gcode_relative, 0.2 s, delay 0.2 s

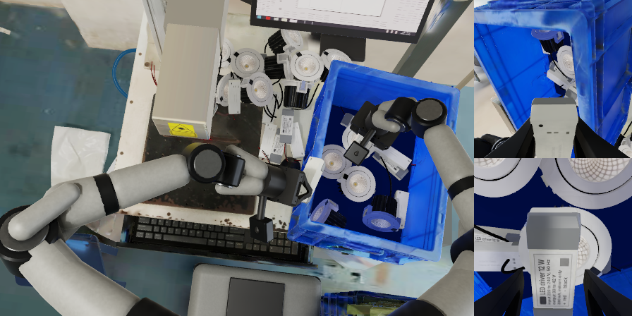R 494 -205 107, -2 0 -100, 51 86 -1, 46. L 306 -38 287, 7 -66 -75, 26 74 -62, 28. Camera 94 64 1247, 26 3 -96, 11 -99 0

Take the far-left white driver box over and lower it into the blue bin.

T1 G91 G1 X-0.8 Y-0.2 Z9.5 A-0.2 B-0.1 C0.0 S47.2
T2 G91 G1 X0.0 Y0.0 Z0.0 A0.2 B0.6 C0.0 S0.0
